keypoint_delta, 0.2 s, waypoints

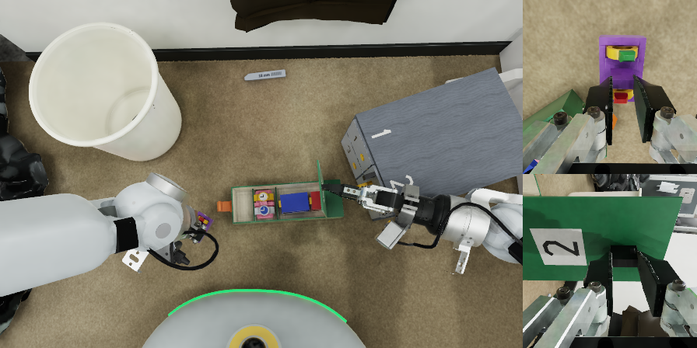R 80 619 93, -95 14 28, -14 -99 -1, 22. L -204 767 31, -1 100 -1, -85 -1 52, 20. Camera 860, -7 98 19, 100 7 0

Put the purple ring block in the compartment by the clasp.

R500500500498487500502513500 L550478524511501489497500516
